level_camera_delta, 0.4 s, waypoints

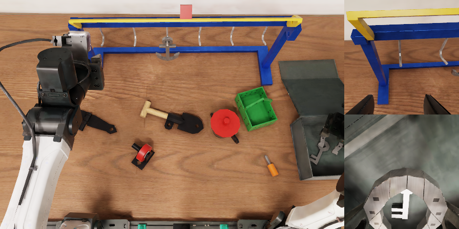R 482 826 220, 0 100 1, 87 0 -48, 66. L -198 608 361, 3 51 86, 100 -1 -4, 45. Camera 898, 0 94 34, 100 0 0

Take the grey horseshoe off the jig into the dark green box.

R496506497499498500459 L500500500500500500501
